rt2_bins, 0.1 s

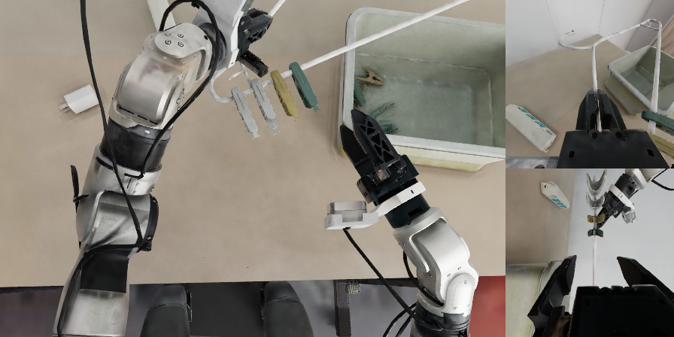R 339 -118 208, 84 54 -3, -4 11 99, 64. L 475 0 212, 68 -55 -48, -59 -80 7, 6. Camera 151 12 701, 24 -2 -97, 7 -100 4

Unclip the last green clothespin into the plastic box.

0 126 132 128 128 128 128 52 128 128 128 128 128 128 255
